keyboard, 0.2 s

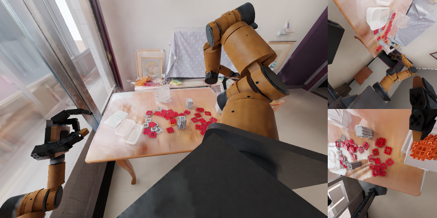R 547 480 735, -27 95 -14, -81 -14 57, 70, tips -94 -70 152, -118 -142 154, -93 -161 152, -38 -90 42, -19 -109 35. L -334 357 302, 97 -2 26, -26 -10 96, 69, tips -93 70 152, -117 143 154, -92 160 151, -37 91 42, -18 109 35. Base. Head -38 42. Camera 686, 0 66 75, 100 0 0

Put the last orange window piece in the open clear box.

R> a1 r12 x1 L> x1
